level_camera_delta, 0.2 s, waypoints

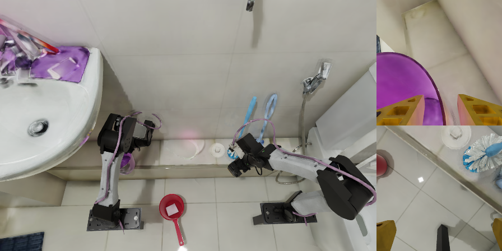R 223 933 305, -18 96 22, 78 0 63, 91. L -365 1034 435, -84 53 12, 27 21 94, 30. Camera 1185, -1 88 47, 100 1 0

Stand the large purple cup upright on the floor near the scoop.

R500500500500500500501 L500499501501500500470
